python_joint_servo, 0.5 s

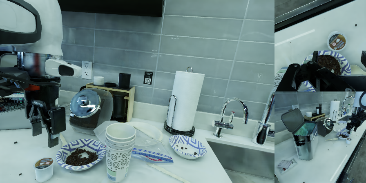R joints 1 -12 9 -149 0 137 7, 420 66 121, 0 -2 -100, -3 100 -2, 78. Camera 267 -289 341, 84 50 -20, 53 -84 11
arm.servo_j([0.013, -0.214, 0.154, -2.601, 0.005, 2.394, 0.115])
arm.gripper.move(0.078)

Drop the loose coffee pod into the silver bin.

arm.servo_j([0.018, -0.206, 0.160, -2.603, 0.035, 2.407, 0.133])
